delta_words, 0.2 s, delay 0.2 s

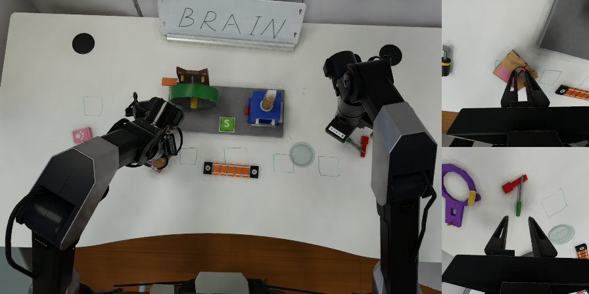R 298 904 196, 20 97 -16, -64 1 -77, 44. L -157 920 151, -5 99 13, 98 2 18, 19. Camera 951, 0 99 17, 100 0 0

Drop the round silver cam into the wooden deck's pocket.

R tipaway 0 open 1 L away 1 tipaway 0 open 15
